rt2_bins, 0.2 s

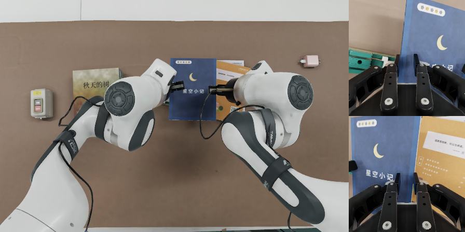R 628 -132 107, 24 34 -91, 6 -94 -34, 26. L 640 16 101, 29 -31 -91, 8 -94 34, 26. Camera 455 11 861, 11 0 -99, -1 -100 0

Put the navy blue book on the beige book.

0 125 141 128 126 127 128 179 126 148 128 128 128 128 179
